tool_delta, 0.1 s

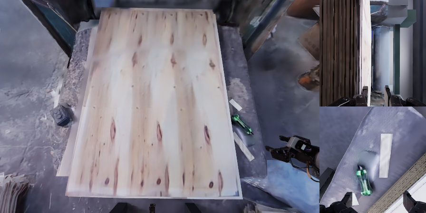R 540 679 68, -23 88 41, -87 0 -49, 87. L -22 739 -208, 1 0 100, 0 -100 0, 31. Camera 866, 1 94 34, 100 -1 0

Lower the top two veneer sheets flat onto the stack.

R500500500500500500501 L501539487500500500542
